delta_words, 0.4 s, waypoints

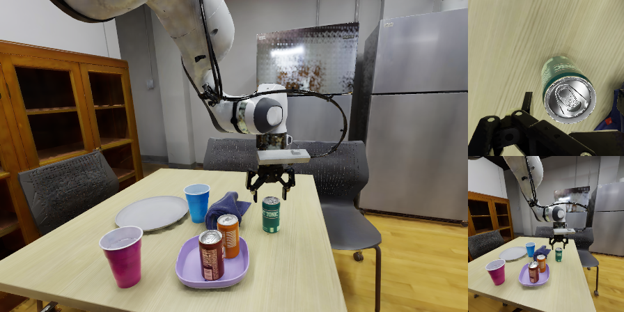R 100 322 651, -2 100 -2, -99 -2 -14, 88. Camera 427, -1 26 97, 100 4 0

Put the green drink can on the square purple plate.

R right 5 down 24 away 5 tipaway 1 tipright 1
